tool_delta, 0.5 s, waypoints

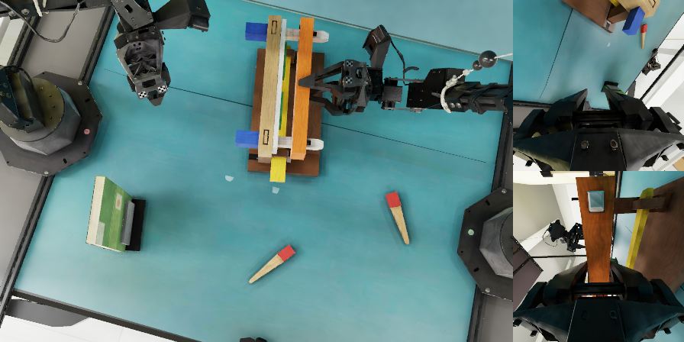R 85 844 356, -100 0 8, 0 100 -1, 44. L -170 796 330, 13 92 -38, 28 -40 -87, 38. Camera 979, 0 97 23, 100 0 0

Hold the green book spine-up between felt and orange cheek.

R500500500500500500456 L445512559475459445501
